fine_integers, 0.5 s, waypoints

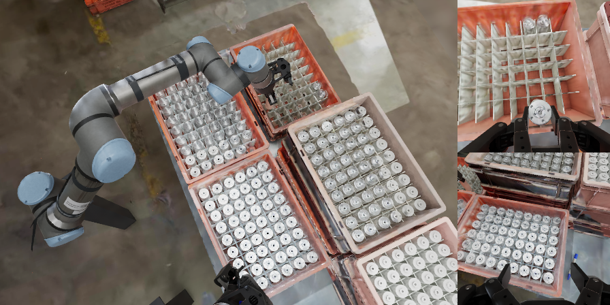R 375 -362 420, 52 2 -85, 0 -100 -2, 88. L 855 69 179, 32 -12 -94, -34 -94 0, 34. Camera 370 -273 1265, 19 24 -95, 78 -63 0
37550,-36177,41994,-30031,17,-8429,8759,85452,6924,17889,29915,-5167,5168,3446

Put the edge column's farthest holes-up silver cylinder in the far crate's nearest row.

37551,-36177,41997,-30031,18,-8430,8760,85506,7001,15546,29904,-5179,5178,0
